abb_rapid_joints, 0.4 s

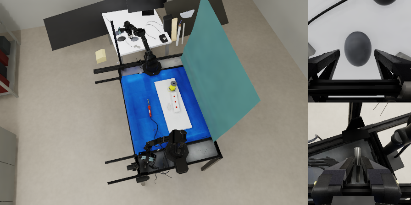R joints 73 -3 53 63 51 -135, -296 -527 70, -33 -62 -71, -92 36 11, 10. L joints -162 41 -21 -8 74 -69, -139 963 28, 14 -1 -99, 0 100 -1, 61. Camera -306 -850 1864, 11 44 -89, 97 -24 0
T_ROB_R: MoveAbsJ [72.6,-3.2,52.7,62.8,51.2,-134.6], vmax, fine, tool0;
T_ROB_R: g_MoveTo 9.9;
T_ROB_L: MoveAbsJ [-161.7,40.7,-21.1,-7.8,73.6,-68.7], vmax, fine, tool0;
T_ROB_L: g_MoveTo 60.7;

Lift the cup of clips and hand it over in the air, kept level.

T_ROB_R: MoveAbsJ [71.8,-3.7,52.9,63.1,51.2,-134.9], vmax, fine, tool0;
T_ROB_R: g_MoveTo 0.0;
T_ROB_L: MoveAbsJ [-161.6,40.3,-21.2,-7.9,73.7,-68.7], vmax, fine, tool0;
T_ROB_L: g_MoveTo 61.6;
